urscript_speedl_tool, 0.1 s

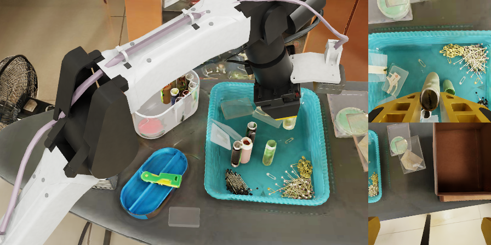R 418 405 327, 8 88 47, 98 1 -19, 94. L 170 573 480, 40 92 2, -9 6 -99, 15. Camera 709, 0 79 61, 100 0 0

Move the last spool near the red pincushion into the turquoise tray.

speedl(in_tool([0.000, 0.000, 0.000, 0.00, 0.00, 0.00]), a=5) # right
rq_move(0) # right
speedl(in_tool([-0.047, 0.006, 0.121, -0.13, -0.24, -0.01]), a=5) # left
rq_move(225) # left
